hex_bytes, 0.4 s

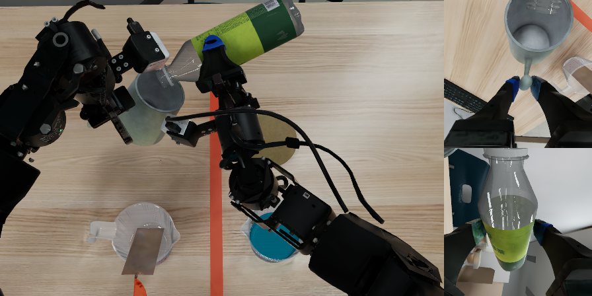R -6 679 400, -24 -1 97, -23 -97 -6, 63. L -157 706 332, 1 99 17, 53 14 -83, 16. Camera 901, 0 94 35, 100 0 0

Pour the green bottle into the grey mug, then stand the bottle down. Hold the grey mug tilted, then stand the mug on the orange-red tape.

800800800800800800C25800800800800800800FFF
